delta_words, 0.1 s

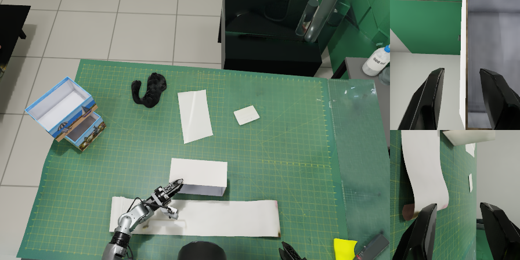R 311 1041 78, -46 32 83, 3 -93 37, 40. L -33 1011 289, 79 0 62, 0 100 0, 35. Camera 1151, 1 90 44, 100 -2 0

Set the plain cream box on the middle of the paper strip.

R right 0 tipaway 0 open 1 L right 5 down 3 away 4 tipaway 0 close 1
